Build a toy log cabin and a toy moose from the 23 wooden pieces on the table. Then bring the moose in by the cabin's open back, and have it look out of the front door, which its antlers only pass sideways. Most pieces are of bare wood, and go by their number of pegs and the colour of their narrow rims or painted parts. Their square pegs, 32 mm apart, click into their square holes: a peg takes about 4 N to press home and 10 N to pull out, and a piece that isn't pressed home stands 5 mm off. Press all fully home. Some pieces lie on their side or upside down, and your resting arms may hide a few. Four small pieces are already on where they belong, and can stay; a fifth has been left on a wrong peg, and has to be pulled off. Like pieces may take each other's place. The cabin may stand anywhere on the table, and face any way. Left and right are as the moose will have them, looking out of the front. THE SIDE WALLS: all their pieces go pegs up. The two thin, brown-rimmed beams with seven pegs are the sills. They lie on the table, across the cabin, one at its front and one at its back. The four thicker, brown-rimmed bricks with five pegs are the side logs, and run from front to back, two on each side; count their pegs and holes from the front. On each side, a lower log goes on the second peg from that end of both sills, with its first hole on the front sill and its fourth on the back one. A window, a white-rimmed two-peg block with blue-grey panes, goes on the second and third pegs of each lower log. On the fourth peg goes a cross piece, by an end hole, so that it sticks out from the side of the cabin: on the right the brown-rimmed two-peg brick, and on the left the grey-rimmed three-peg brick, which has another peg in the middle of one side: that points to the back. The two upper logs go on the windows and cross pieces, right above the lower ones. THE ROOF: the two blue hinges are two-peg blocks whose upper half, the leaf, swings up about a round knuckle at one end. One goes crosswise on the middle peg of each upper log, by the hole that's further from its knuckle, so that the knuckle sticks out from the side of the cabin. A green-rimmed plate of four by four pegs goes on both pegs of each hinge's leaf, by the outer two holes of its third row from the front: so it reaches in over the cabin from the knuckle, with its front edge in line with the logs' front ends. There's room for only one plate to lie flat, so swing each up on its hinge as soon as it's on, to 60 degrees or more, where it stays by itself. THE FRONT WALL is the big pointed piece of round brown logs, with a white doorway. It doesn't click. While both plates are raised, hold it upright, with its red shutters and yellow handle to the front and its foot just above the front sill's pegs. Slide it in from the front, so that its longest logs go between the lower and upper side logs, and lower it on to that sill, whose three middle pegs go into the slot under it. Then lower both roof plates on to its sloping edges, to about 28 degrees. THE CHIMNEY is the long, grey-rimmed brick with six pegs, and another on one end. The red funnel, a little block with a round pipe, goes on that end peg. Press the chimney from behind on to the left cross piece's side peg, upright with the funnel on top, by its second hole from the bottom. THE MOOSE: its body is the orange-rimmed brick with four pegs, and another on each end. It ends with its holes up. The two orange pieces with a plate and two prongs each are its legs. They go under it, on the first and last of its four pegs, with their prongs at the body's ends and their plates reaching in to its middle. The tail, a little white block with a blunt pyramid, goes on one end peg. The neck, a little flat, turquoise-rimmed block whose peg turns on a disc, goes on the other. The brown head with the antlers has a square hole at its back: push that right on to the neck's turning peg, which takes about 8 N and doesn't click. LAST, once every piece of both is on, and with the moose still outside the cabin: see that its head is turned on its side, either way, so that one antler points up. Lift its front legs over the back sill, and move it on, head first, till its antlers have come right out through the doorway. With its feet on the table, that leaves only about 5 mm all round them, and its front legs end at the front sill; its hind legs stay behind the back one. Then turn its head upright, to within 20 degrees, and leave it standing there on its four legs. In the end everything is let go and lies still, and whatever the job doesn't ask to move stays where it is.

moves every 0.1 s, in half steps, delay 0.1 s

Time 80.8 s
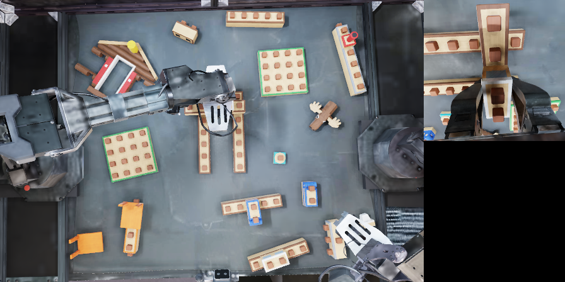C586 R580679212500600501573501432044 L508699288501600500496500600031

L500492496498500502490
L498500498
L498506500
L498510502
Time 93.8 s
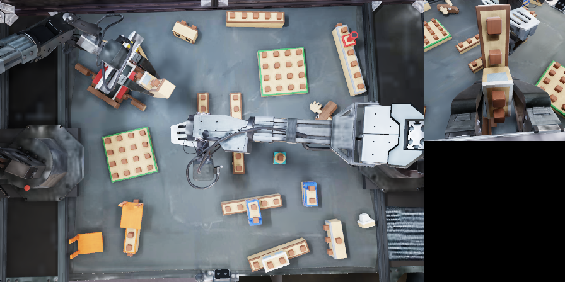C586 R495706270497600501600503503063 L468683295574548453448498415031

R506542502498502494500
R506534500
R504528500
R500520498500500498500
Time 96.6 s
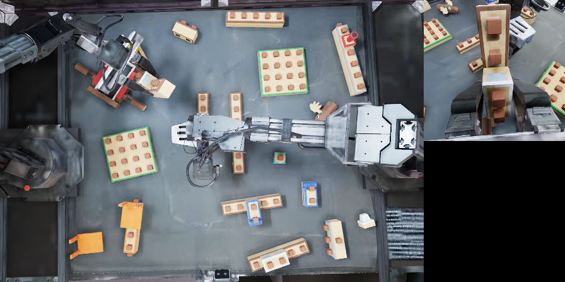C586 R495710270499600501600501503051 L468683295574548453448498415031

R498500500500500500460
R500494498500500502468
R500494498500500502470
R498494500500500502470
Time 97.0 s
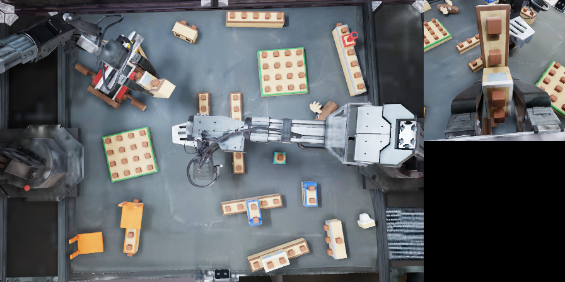C586 R495710270499600501600501503031 L468683295574548453448498415031

R498494500500500502470
R498494500
R498494500
R498472500
R498450500
R492454498
R480460495500498506490
R478474495502498508490
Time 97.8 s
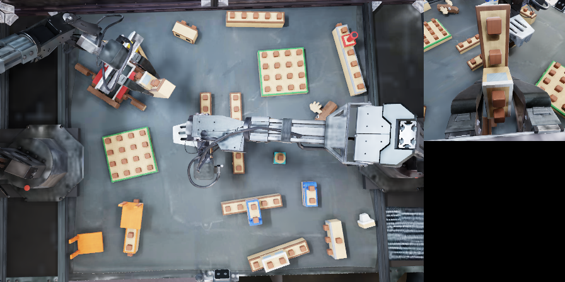C586 R496709270502600501600498503031 L468683295574548453448498415031

R484490495500498508490
R488496495500498506490
R492494494
R494490496
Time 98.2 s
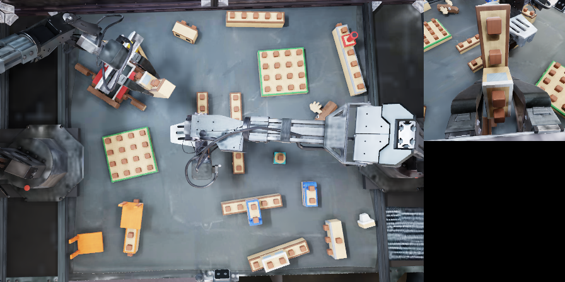C586 R495709270499600501600501503031 L468683295574548453448498415031

R494488494
R494488494
R496490494
R496490496
R496490498
R496490502
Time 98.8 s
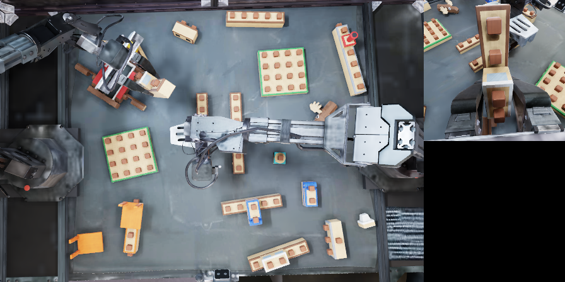C586 R495709269499600501600501504031 L468683295574548453448498415031

R496490500
R496490500
R498490502
R496490500
R498492502
R498496502
hold
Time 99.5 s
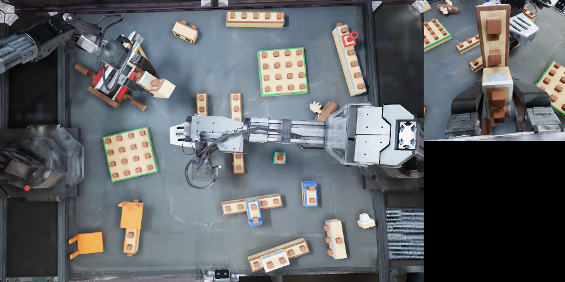C586 R494708269499600501600501504031 L468683295574548453448498415031

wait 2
R498504500
R500510500
R500514498
R502516496
R506516498
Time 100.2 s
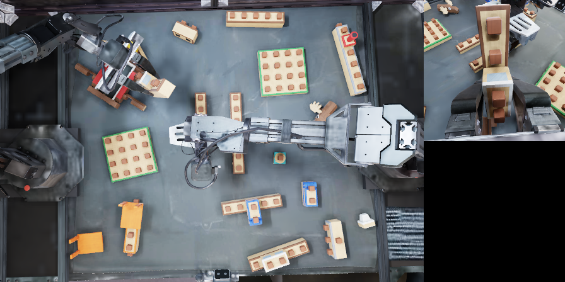C586 R493708269497600501600503504031 L468683295574548453448498415031

R506516496
R508516496
R508516498
R508516498
R508516498
R508516498
R508514498
R506514498
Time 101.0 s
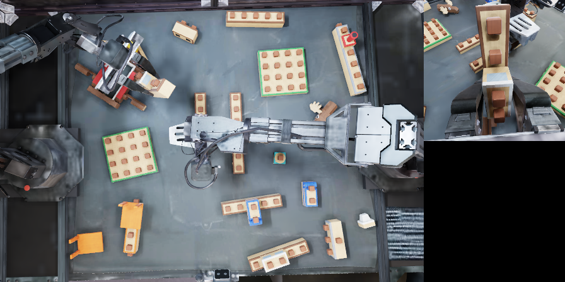C586 R494708269497600501600503504031 L468683295574548453448498415031

R504510498
R502508498
R502504500
hold
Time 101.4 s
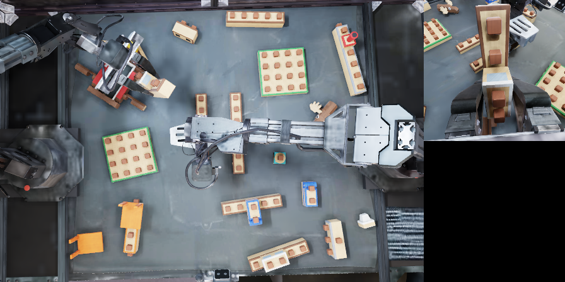C586 R494710269498600501600502504031 L468683295574548453448498415031

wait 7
R500494500
R500484500
R500484502
R496484500
R494490502
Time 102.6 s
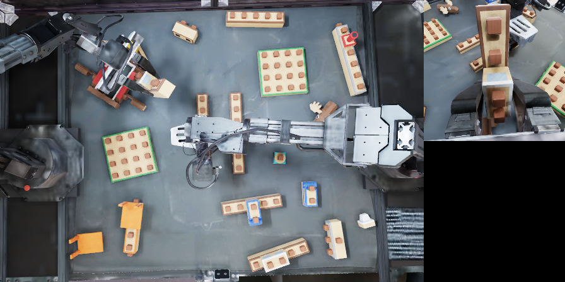C586 R495710269500600501600500504031 L468683295574548453448498415031

R492496502
R492498502
R494502502
R494500502
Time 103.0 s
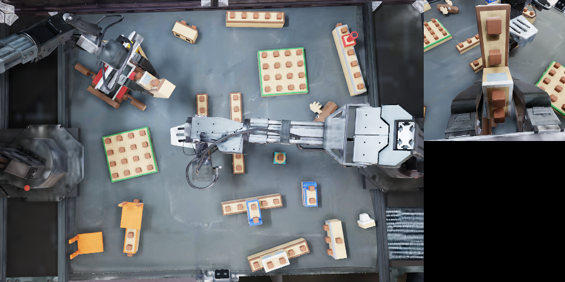C586 R494710269499600501600501504031 L468683295574548453448498415031

R498502500
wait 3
R498490500
R500484500
R498482502
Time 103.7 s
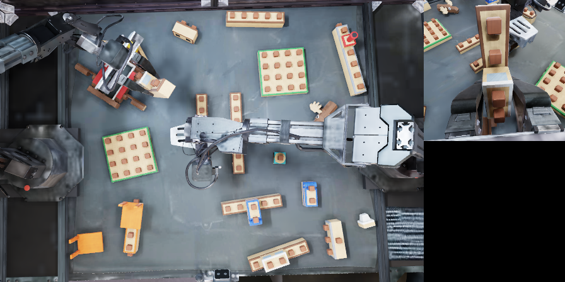C586 R495710269499600501600501504031 L468683295574548453448498415031

R496482500
R494488500
R492494502
R492496500
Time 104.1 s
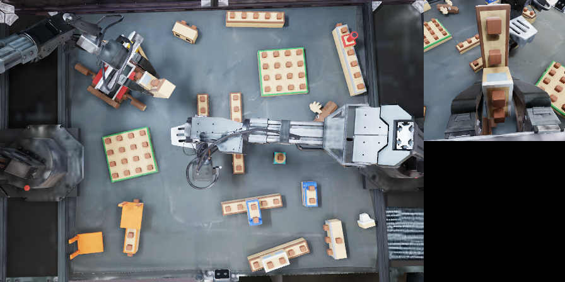C586 R495710269500600501600500504031 L468683295574548453448498415031

R494500500
R496498500
R496498500
hold
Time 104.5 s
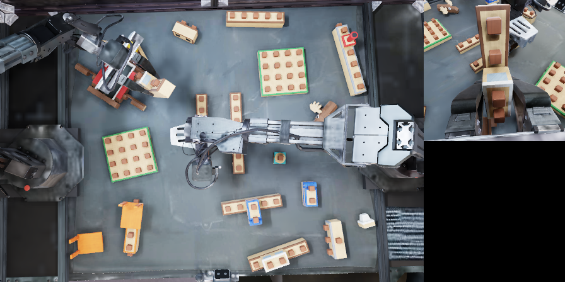C586 R494710269499600501600501504031 L468683295574548453448498415031

hold
R498490500
R498482502
R498482500
R496482500
R492488500
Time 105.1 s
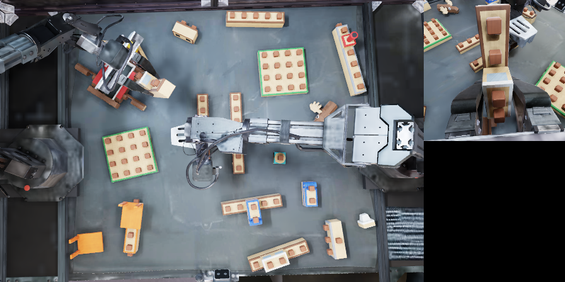C586 R495710269500600500600500504031 L468683295574548453448498415031

R492494500
R492498500
R494500500
R496500500
hold
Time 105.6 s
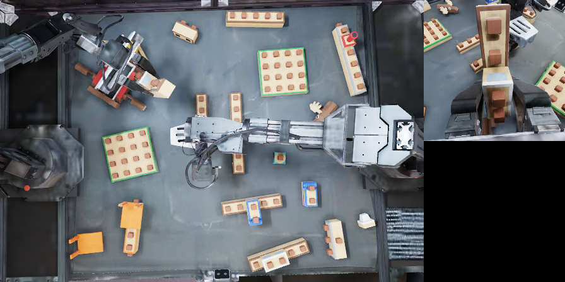C586 R494710269498600501600502504031 L468683295574548453448498415031

hold
hold
R500498500500500502514 L504492500496498506490
R500500500500498502514 L506486500489494513490
R500498500500500500513 L510484501485490523490
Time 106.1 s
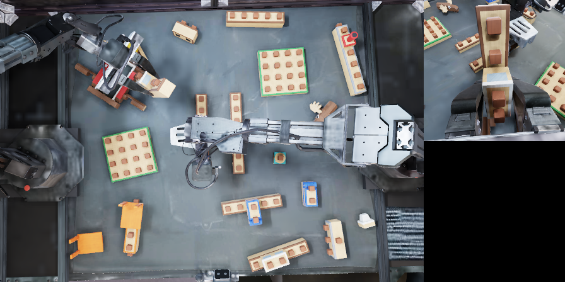C586 R494710269497600501600503504041 L468683295573549453450492414031

L514486499483488527490
R504474502 L516492499478484535490
R500450502 L516494501476478539490
R514422469500510502500 L518496499474472545490
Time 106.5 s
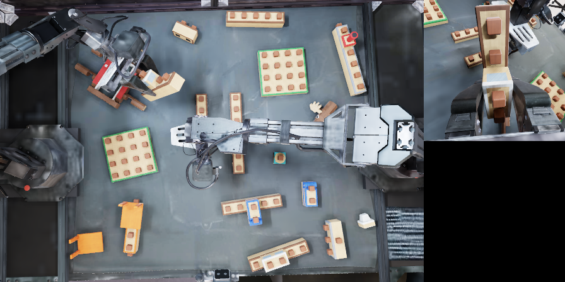C586 R495710269501600500600499504044 L469682294567557452465467412031

R525400437500522506500 L518498499474470549490
R549404398500534506500 L520496499473466551490
R570422377500540504500 L520498501475464551490
R584436374500544502500 L522498501477460551490
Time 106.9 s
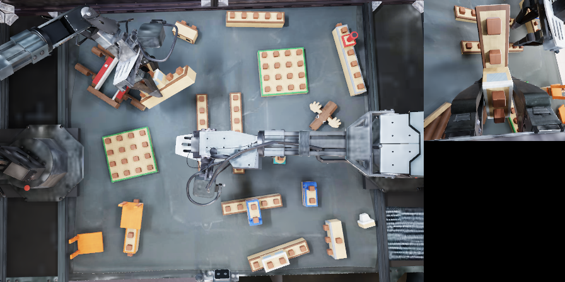C586 R503696255500600501599501484044 L472682293557567453500442418031

R592444380500546502500 L524498499477458551490
R602450391500548502500 L524502499477456551490
R609454397500550502500 L526500499480456549490
R617456406500552502500 L528500499484452547490
